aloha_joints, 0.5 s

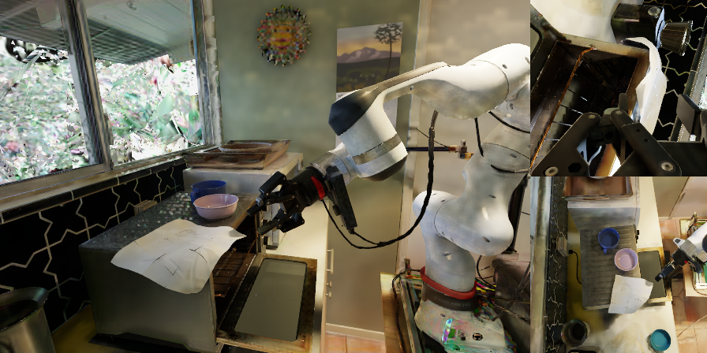R joints 24 -34 16 -150 114 171 -26, 431 289 292, 66 62 -43, 23 37 90, 54. Camera 224 762 512, 36 -91 -23, -93 -36 -3
[0.418, -0.602, 0.278, -2.623, 1.987, 2.989, -0.455, 0.60]

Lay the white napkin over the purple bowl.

[0.308, -0.480, 0.367, -2.530, 2.143, 2.953, -0.611, 0.60]
